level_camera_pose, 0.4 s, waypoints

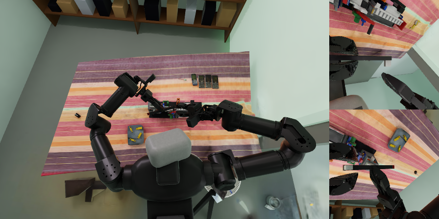R 60 943 291, -68 68 27, -30 -60 74, 25. L -27 997 312, 73 45 -51, 0 -75 -66, 12. Camera 1286, -1 96 30, 100 2 0
R515736323432568527470440574025 L493749328573545449500425434012

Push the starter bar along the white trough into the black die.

R515736323432568528470440574026 L495749328573544448500423436000
